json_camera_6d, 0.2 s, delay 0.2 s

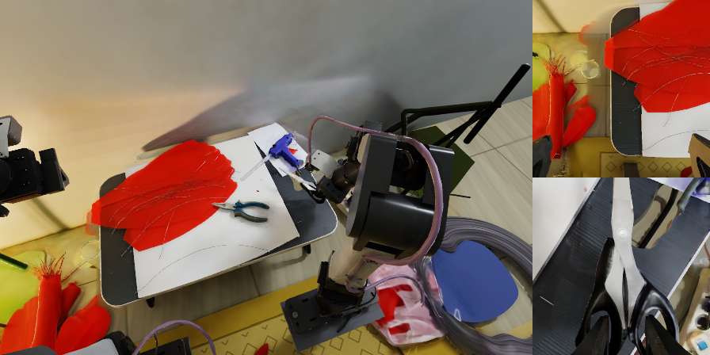R 147 35 768, -37 33 87, 59 -63 50, 23. L -387 18 477, -15 17 97, 94 -29 20, 90. Camera 693, 1 -61 -80
{"right": {"position": [0.147, 0.035, 0.768], "rotation": [-0.714, -0.699, -0.040, 0.594, -0.634, 0.496], "gripper": 0.023}, "left": {"position": [-0.387, 0.018, 0.477], "rotation": [-0.312, -0.942, 0.119, 0.937, -0.286, 0.199], "gripper": 0.090}}

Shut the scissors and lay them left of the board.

{"right": {"position": [0.125, 0.043, 0.762], "rotation": [-0.695, -0.719, -0.026, 0.622, -0.619, 0.479], "gripper": 0.000}, "left": {"position": [-0.387, 0.018, 0.477], "rotation": [-0.313, -0.942, 0.119, 0.937, -0.286, 0.199], "gripper": 0.090}}
